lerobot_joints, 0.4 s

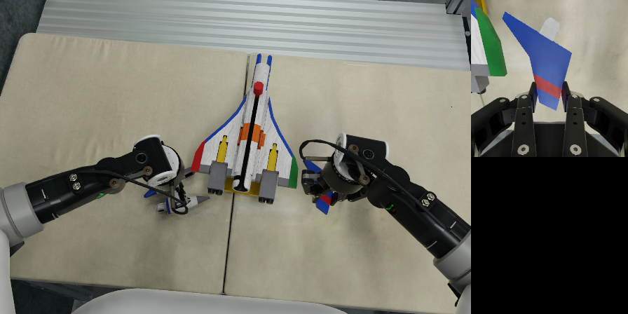R joints -48 -31 60 -88 21 51 85, 390 -185 104, -6 11 -99, -6 -99 -11, 34. L joints -53 27 -75 -88 -38 -2 -74, 410 123 73, 15 -4 -99, 89 45 12, 46. Camera 98 -28 962, 39 3 -92, 8 -100 0
{"right_j1.pos": -48.2, "right_j2.pos": -31.0, "right_j3.pos": 60.1, "right_j4.pos": -88.3, "right_j5.pos": 21.2, "right_j6.pos": 51.0, "right_j7.pos": 85.5, "right_grip.pos": 38, "left_j1.pos": -52.8, "left_j2.pos": 27.4, "left_j3.pos": -75.5, "left_j4.pos": -87.8, "left_j5.pos": -37.6, "left_j6.pos": -1.6, "left_j7.pos": -73.8, "left_grip.pos": 52}

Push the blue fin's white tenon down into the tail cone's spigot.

{"right_j1.pos": -51.2, "right_j2.pos": -34.5, "right_j3.pos": 56.2, "right_j4.pos": -87.8, "right_j5.pos": 3.9, "right_j6.pos": 53.3, "right_j7.pos": 83.8, "right_grip.pos": 0, "left_j1.pos": -55.2, "left_j2.pos": 23.1, "left_j3.pos": -77.9, "left_j4.pos": -83.7, "left_j5.pos": -40.1, "left_j6.pos": 3.5, "left_j7.pos": -81.1, "left_grip.pos": 53}
